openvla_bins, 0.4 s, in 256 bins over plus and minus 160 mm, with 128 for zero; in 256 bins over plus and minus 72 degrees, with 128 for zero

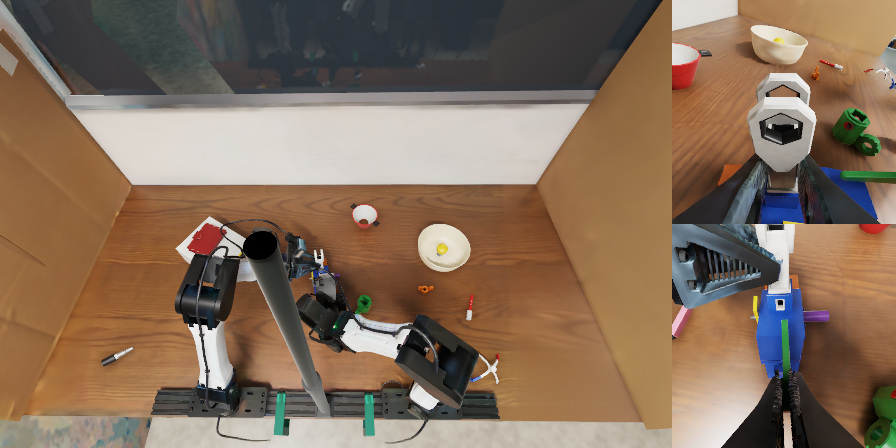R -32 210 969, -9 -23 97, 99 -13 6, 9. L -61 121 1030, 97 6 26, 15 67 -72, 18. Camera 1017, -1 -55 -83

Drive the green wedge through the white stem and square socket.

124 122 140 121 127 133 0 128 128 128 128 128 128 0
